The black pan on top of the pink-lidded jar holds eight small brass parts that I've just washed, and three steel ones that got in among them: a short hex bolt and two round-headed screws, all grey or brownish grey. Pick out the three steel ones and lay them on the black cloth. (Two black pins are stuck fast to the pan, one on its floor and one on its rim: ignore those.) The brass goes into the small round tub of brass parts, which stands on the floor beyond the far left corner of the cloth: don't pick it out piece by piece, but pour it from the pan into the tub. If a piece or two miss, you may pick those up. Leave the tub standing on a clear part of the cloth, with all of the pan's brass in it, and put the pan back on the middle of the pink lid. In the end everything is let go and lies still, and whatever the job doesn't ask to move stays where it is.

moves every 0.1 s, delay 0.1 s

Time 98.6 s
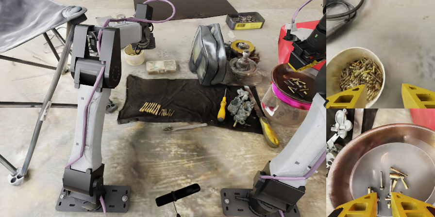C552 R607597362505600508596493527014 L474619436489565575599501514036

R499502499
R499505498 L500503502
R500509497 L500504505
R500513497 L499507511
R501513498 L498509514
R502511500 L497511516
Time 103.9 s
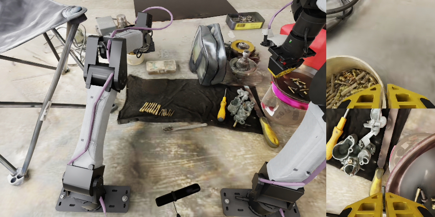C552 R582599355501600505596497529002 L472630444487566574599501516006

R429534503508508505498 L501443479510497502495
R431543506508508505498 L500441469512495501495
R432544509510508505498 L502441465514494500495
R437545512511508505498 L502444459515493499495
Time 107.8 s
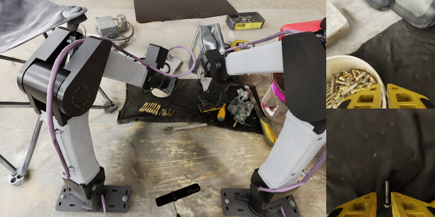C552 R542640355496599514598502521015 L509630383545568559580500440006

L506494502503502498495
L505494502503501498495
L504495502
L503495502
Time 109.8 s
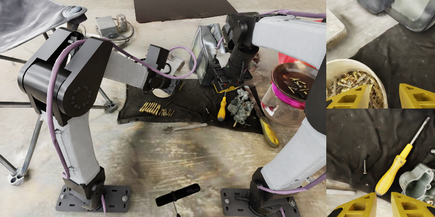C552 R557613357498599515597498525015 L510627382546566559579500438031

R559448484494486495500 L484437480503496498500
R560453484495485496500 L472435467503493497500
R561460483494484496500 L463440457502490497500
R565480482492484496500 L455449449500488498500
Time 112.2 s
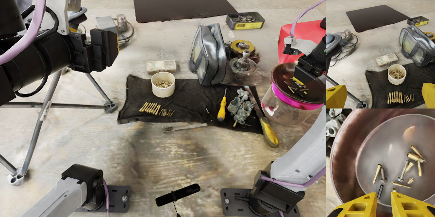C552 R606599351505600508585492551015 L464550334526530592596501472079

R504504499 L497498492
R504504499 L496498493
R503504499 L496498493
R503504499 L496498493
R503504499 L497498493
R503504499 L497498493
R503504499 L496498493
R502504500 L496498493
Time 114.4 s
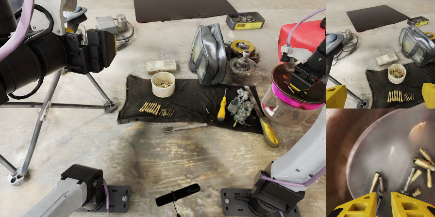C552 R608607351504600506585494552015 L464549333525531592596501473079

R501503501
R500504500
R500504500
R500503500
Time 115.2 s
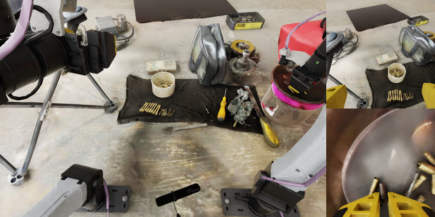C552 R608609351504600506585493552008 L464549332525531592596501473079

R500498500500500499492
R500498500500500499492
R500495500500500499493
R501491500
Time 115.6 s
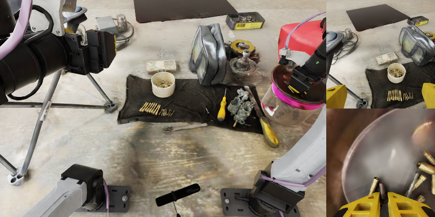C552 R608609351504600506585493552008 L464549332525531592596501473079

R501482500
R501473501
R500468500
R499469498
R498477495
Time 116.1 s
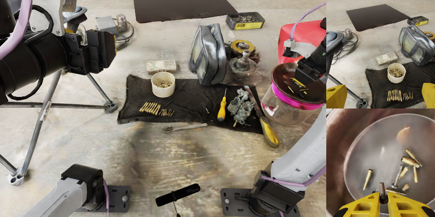C552 R609601353505599509585490552008 L464549332525531592596501473079

R497483494497500501493
R496491494497500501493
R497494495
R498496497
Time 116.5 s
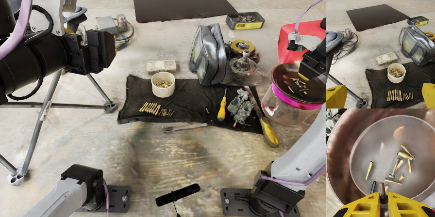C552 R608597352505600508585492552008 L464549332525531592596501473079

R499496498
R500496499
R500496500
R500496500
R500496500
R500496500
R500496500
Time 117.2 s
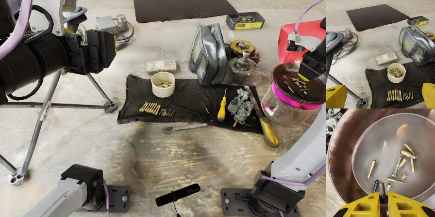C552 R608597351504600507585493552008 L464549332525531592596501473079

R500496500
R500497499
hold
hold
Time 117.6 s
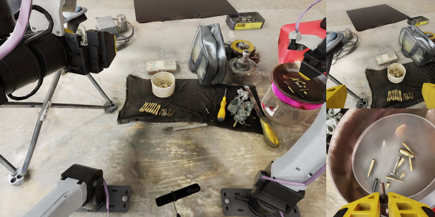C552 R608596351505600507585492552008 L464549332525531592596501473079

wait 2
R490500501
R479500502501501501493
R455500505502501502493
R434499506503501504493
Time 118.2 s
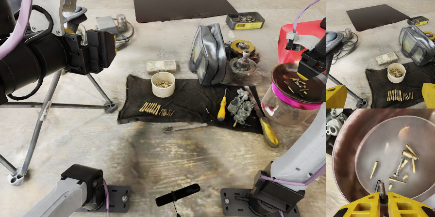C552 R604597352504600505585494553008 L464549332525531592596501473079

R422498507505502504493
R420499508507504504493
R424512507507507505493
R426524508506508505493
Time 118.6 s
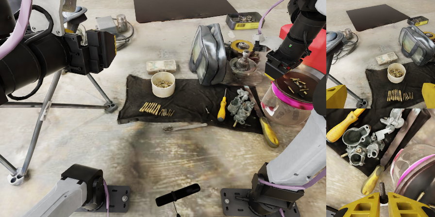C552 R581598353501600506582496557008 L464549332525531592596501473079

R429533509506508505493
R430535512508508505493
R430534513509508505493
R430533515510509506493
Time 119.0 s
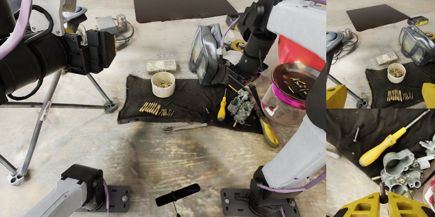C552 R555612352499600505582498557008 L464549332525531592596501473079

R437540516509508506493
R445551515507508505493
R461558513505508504493
R473557512506507503493
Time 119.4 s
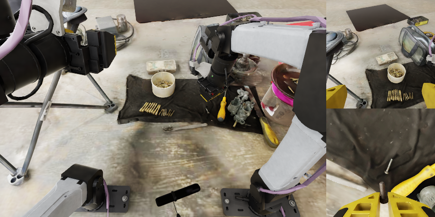C552 R537627353497600507584499554008 L464549332525531592596501473079

R484541513507506503493
R489527513507504503493
R492515512507503503493
R494510508505502502493
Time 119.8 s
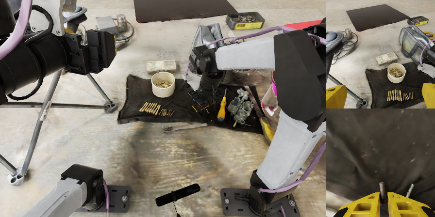C552 R534638355495599510586499551008 L464549332525531592596501473079

R495507504503501502514
R496506502502501501511
R497505500502501501509
R497505499
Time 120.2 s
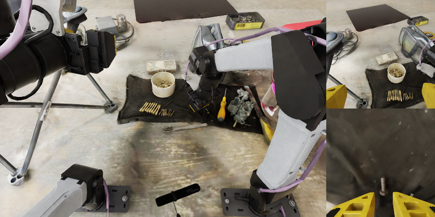C552 R533639357494599513586498551018 L464549332525531592596501473079

R498505498
R497504499
R497504499
R497504499
R497504498
R497504498
R498504498
R498504498
R497504498
R497504498
R497504498
R499492498
R500481498500502500500
R508458498500503500495
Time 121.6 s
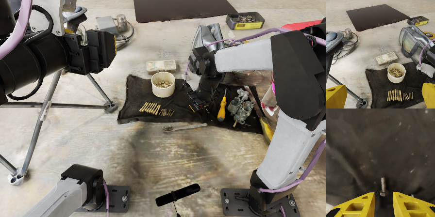C552 R533639356495599512586499550018 L464549332525531592596501473079

R514435500501505500495
R533426500502506500500
R551429496500508499500
R567441489497507497500
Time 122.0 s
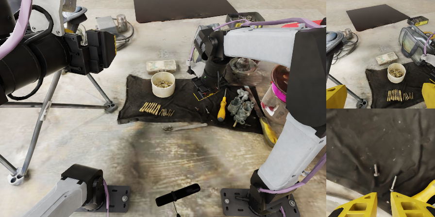C552 R540619359495599516590498544014 L464549332525531592596501473079

R571450484495505497500
R569451483495503497500
R568449484496502498500
R568451485497502498500
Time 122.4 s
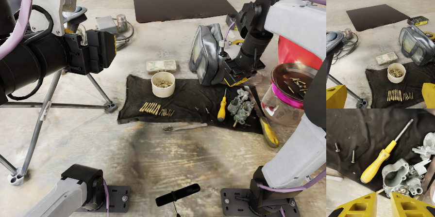C552 R565605358499599512594496534014 L464549332525531592596501473079

R568458485496502498500
R570478484494502498500
R572495485493502499500
R572507486493502499500
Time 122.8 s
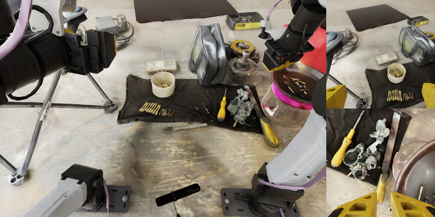C552 R587593357503599513596494526014 L464549332525531592596501473079

R571509490494502499500
R553510495497500499500
R537512497498499499500
R518512498
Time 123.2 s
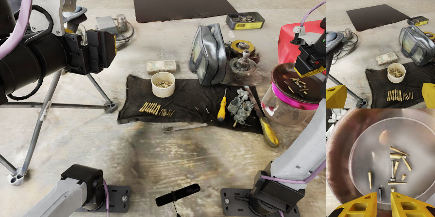C552 R609597354504600507598495518014 L464549332525531592596501473079

R506510501501496499500
R502508501501497499500
R502505500
R502499501
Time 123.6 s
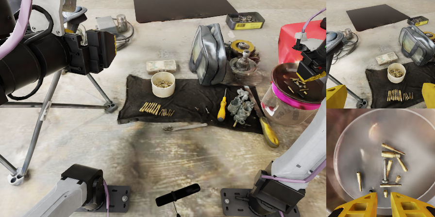C552 R612601353504600505598495520014 L464549332525531592596501473079

R502498501
R501498500
R501498500
hold
R501498500
R501498500
R501498500
hold
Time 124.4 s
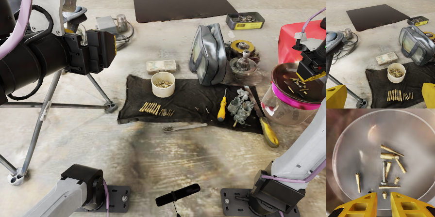C552 R612601354504600506598495521014 L464549332525531592596501473079

hold
hold
hold
R500499498
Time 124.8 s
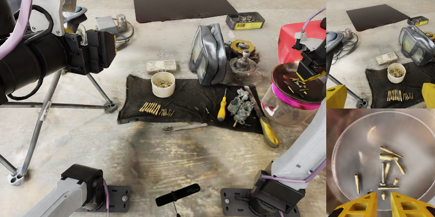C552 R612601354504600506597495522014 L464549332525531592596501473079

R500498499
R500498499
R499497500
R499497499
R500501499
R501504499501501500500
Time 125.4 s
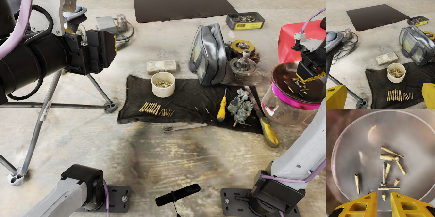C552 R612602354504600506597495522014 L464549332525531592596501473079

R501507499501502500500
R501509501
R502507501
R502505501502503499500
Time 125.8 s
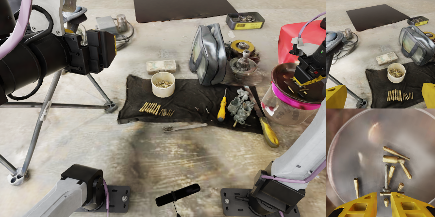C552 R611606353503600504597496522014 L464549332525531592596501473079

R502502502502502499500
R502501501502502499500
R502500501502502499500
R501501500
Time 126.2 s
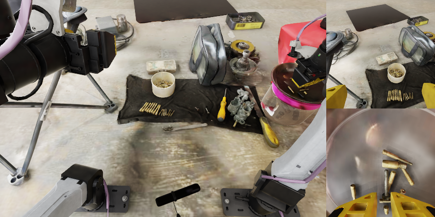C552 R612608354504600505597495522014 L464549332525531592596501473079

R501500500
R501500500
R501500500
R501500500
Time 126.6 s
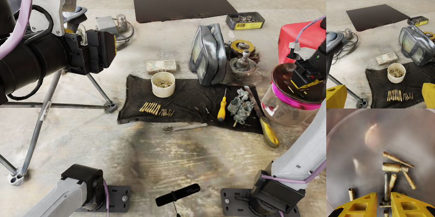C552 R612609354504600505597495522014 L464549332525531592596501473079

R501499500501502500493
R501498500501502500494
R501498500
R501498500
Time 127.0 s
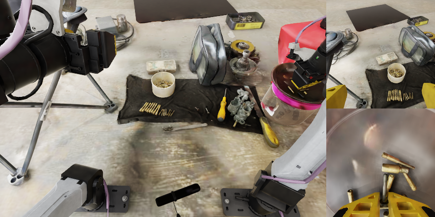C552 R612609354504600505597495522008 L464549332525531592596501473079

R501498500501502500492
R501497500501502500492
R501494500501502500493
R501490499
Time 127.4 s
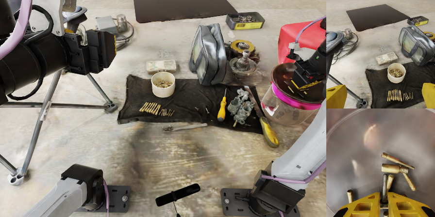C552 R612609354504600506597495522008 L464549332525531592596501473079

R501481500
R501472501
R501467500
R499469497
R497478495497502502493
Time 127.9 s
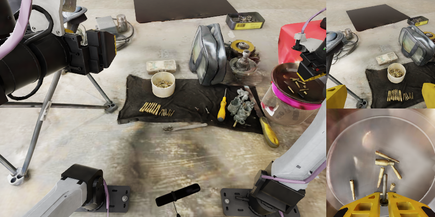C552 R613601355506599510597492521008 L464549332525531592596501473079

R497486495496502503493
R497497495496502503493
R498504496495502503493
R499506497496502503493
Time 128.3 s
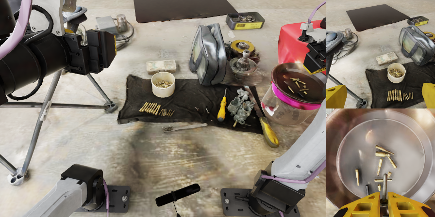C552 R612594355507599510597491521008 L464549332525531592596501473079

R500506499497502503493
R500505500498502502493
R501505501498502502493
R501505501498502502493
R501505501498502502493
R501505501498502502493
R501505501498502502493
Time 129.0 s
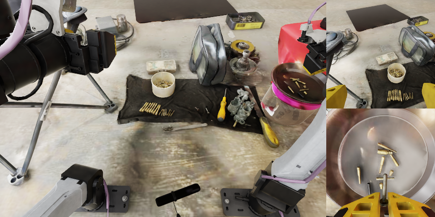C552 R612595354506599509597492521007 L464549332525531592596501473079

R500504501498502502493
hold
hold
hold
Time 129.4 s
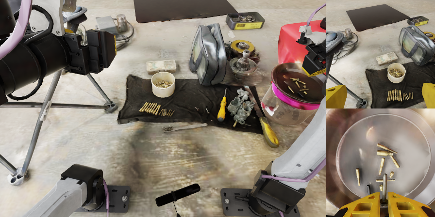C552 R612596354505600506598494520007 L464549332525531592596501473079

hold
hold
hold
hold
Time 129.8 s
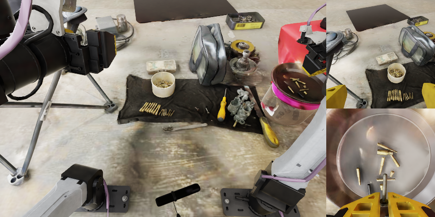C552 R612596354505600506598494519007 L464549332525531592596501473079

hold
R489500501501498500493
R479500501501496501493
R455500501502492501493
R433496503504488501493
R420492504506486501493
R418492505508487502493
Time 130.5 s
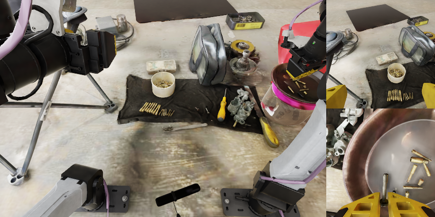C552 R595598354501600504595497531007 L464549332525531592596501473079

R423504504507490502493
R425515504506491502493
R427524505505493502493
R428527507506494502493
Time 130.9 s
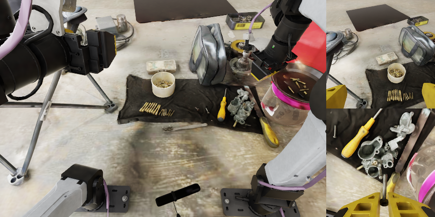C552 R569602354498600505589499545007 L464549332525531592596501473079

R429528509508494502493
R429528510509495503493
R429528511509495503493
R428529512509495503493
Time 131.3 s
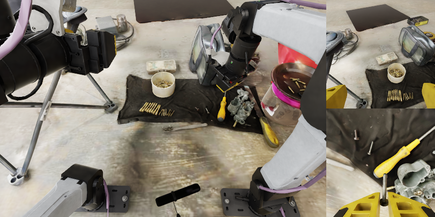C552 R545612354496600507584499554007 L464549332525531592596501473079

R436541512507496503493
R444552510505497502493
R463556509504500501493
R474554510505501501493
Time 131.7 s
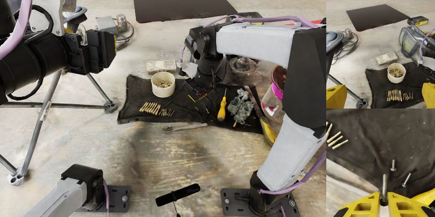C552 R526627354494600507580500560007 L464549332525531592596501473079

R486540511506502501493
R491528511507501501493
R494516509506501501493
R495511506505500501493
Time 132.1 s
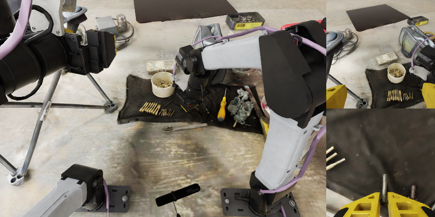C552 R524638355493599509581500558007 L464549332525531592596501473079

R497507503504499500519
R498506501503499499519
R499505500502499499515
R499505499
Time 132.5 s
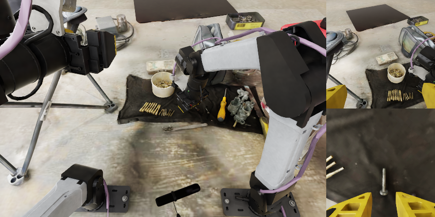C552 R523639357492599511582500558025 L464549332525531592596501473079

R499505499
R499505498
R499505498
R500505498
R500505498
R500505498
R500505498
R500505498
R499504498
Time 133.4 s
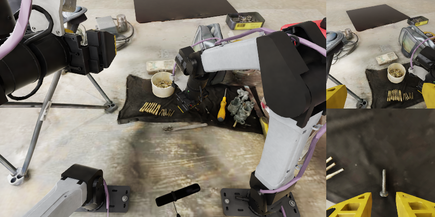C552 R523639356492599512582500558025 L464549332525531592596501473079

R499502500
hold
hold
hold
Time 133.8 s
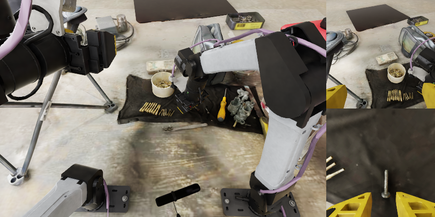C552 R523640356492599512581499558025 L464549332525531592596501473079

hold
R502491499501499498500
R504480497502498497500
R513461492504495495500
R522442490506493493500
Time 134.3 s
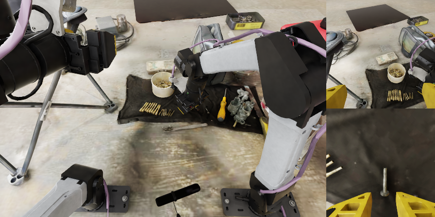C552 R524639355496599511581497559025 L464549332525531592596501473079

R540433486510490492500
R555437482510489490500
R569449476509489488500
R576460470506488486500
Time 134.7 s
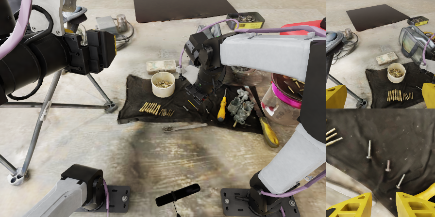C552 R537619351500597524575484564025 L464549332525531592596501473079

R575464468506487485500
R573463469506485485500
R571463470507484485500
R570464470506484485500
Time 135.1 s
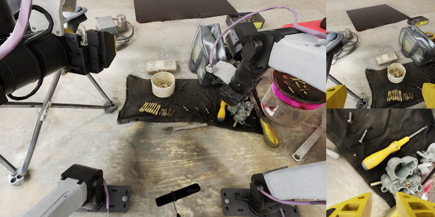C552 R561608343510594533568470567025 L464549332525531592596501473079

R571472471507481483500
R570478473507479482500
R569487477509476481500
R566490486512472480500
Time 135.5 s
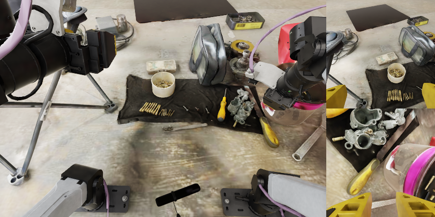C552 R587601333522589540557455569025 L464549332525531592596501473079

R553494498512472482500
R539495508512473483500
R519494517510476487500
R508495518508482491500
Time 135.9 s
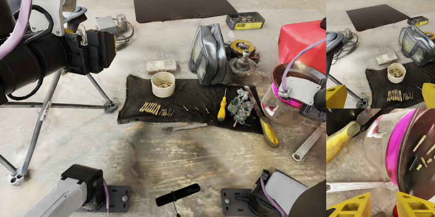C552 R604603330525583550539444573025 L464549332525531592596501473079

R501493515507488495500
R500493510506493497500
R500493506505496498500
R499494504504497498500
